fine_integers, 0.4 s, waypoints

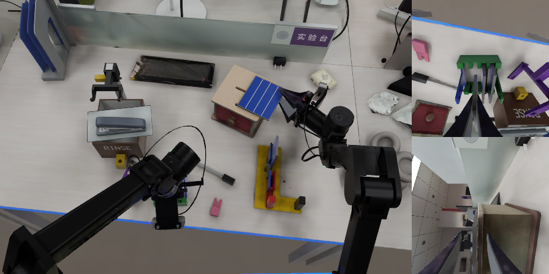R 550 -219 112, 72 70 -1, -2 1 -100, 40. L 276 95 105, 23 1 -97, -7 100 0, 6. Camera 1 0 953, 44 0 -90, -1 -100 -1
55004,-21876,11244,-14801,6385,-6123,3951,27613,9519,10546,-952,29098,69,563

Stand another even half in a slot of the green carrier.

55055,-21842,11343,-14770,6369,-6130,4026,27463,9376,9692,-892,29221,58,0
